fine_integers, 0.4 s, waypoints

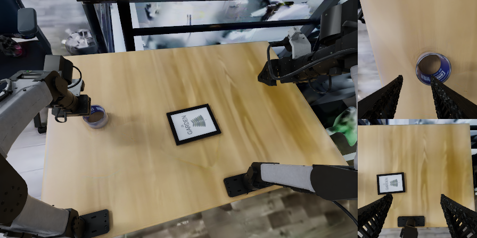R 268 -359 303, 47 -1 -89, -4 -100 -1, 94. L 374 268 89, 24 3 -97, -10 -99 -6, 57. Camera 5 57 678, 41 -21 -89, -24 -96 12
26784,-35944,30269,30473,-579,7527,9400,37362,26800,8852,-30709,1575,-3701,5680

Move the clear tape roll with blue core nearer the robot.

26783,-35942,30272,30474,-579,7528,9400,38486,26913,4753,-30713,1684,-3695,5499
